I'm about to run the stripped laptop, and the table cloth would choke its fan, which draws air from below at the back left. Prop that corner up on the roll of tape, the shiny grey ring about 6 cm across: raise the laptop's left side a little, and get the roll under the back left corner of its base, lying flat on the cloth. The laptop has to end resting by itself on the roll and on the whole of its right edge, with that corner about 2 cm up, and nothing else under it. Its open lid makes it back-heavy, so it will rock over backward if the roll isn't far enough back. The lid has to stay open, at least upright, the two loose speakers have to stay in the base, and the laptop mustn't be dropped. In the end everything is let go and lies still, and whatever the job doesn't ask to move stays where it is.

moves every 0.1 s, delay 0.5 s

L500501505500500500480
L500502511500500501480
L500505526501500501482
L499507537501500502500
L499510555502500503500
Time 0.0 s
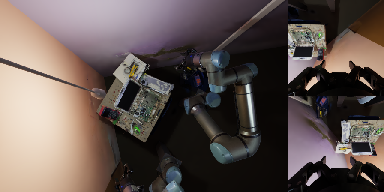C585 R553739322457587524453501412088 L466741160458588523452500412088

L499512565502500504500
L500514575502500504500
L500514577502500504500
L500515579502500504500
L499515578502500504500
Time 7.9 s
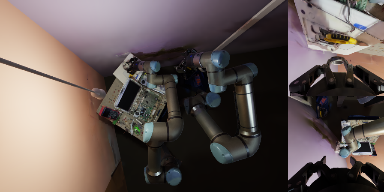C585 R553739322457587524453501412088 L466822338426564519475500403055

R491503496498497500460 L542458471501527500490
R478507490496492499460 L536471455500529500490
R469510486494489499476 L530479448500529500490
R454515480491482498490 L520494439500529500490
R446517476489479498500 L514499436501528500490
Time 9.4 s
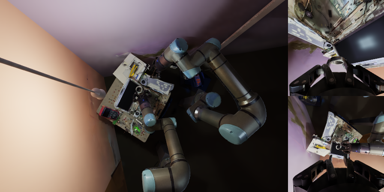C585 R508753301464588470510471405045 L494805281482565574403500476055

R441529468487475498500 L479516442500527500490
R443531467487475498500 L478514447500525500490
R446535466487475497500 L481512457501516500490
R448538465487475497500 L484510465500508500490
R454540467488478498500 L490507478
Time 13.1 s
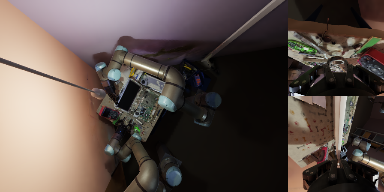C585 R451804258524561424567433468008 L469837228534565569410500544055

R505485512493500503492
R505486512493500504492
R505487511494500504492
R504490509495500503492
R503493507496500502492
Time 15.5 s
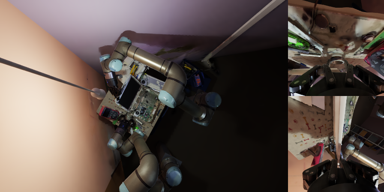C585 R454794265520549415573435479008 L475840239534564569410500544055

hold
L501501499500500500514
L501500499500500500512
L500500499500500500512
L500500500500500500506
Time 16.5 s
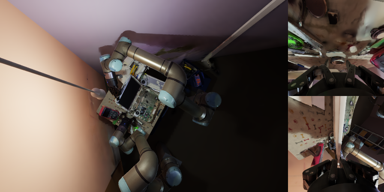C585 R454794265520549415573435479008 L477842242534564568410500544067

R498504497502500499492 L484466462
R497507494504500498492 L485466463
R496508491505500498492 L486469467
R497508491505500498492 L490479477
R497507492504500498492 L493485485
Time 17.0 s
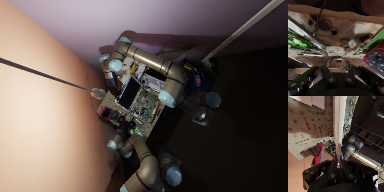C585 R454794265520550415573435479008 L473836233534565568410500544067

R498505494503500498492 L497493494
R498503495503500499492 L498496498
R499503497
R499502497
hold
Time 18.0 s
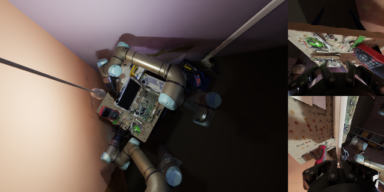C585 R452800261522556420570434473008 L467824219534564569410500544067

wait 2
R500499500500500500537
R500499500500500500537
R500499500500500499537
R500500500500500500525
R498498502500500500513
R496497503
R489486508
R485482511
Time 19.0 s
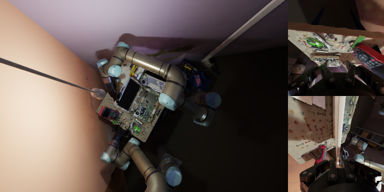C585 R452799260522556420570434473026 L467824219534564569410500544067

R487472514
R493466515
R501467514
R505472513
R507482508
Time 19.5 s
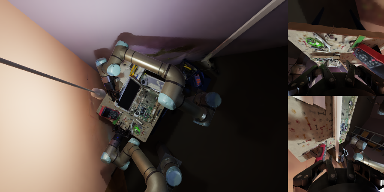C585 R449794262522556420570434473045 L467824219534564569410500544067

R505486506
R502495503
R501496502
hold
hold
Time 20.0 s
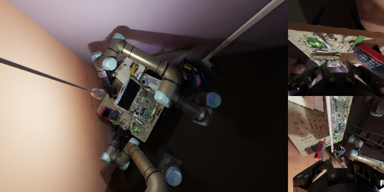C585 R448781268522556420570434473045 L467824219534564569410500544067

hold
hold
hold
hold
hold
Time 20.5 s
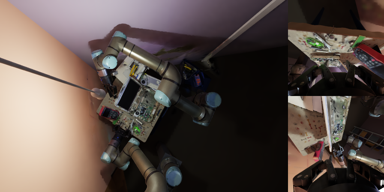C585 R449779268522556420570434473045 L467824219534564569410500544067

hold
hold
hold
hold
hold
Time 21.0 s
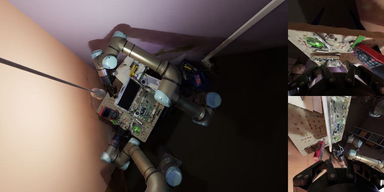C585 R449779268522556420570434473045 L467824219534564569410500544067

hold
hold
hold
hold
hold
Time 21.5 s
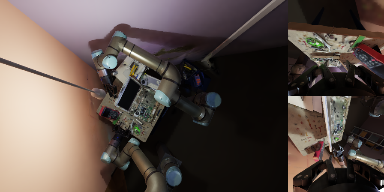C585 R449779268522556420570434473045 L467824219534564569410500544067

done
